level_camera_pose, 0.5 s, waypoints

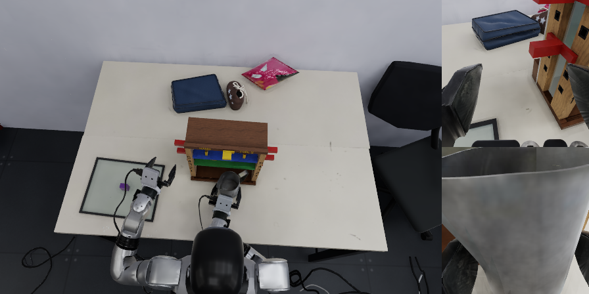R 47 1029 313, 28 11 95, 96 -1 -28, 74. L -176 935 365, 33 13 94, 94 0 -33, 71. Camera 1096, 2 91 42, 100 -2 0
R512757328528511595596499472074 L456734341533513594594500467071

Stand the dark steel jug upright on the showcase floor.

R514758340529513595596500471033 L456734341531513594595500468071
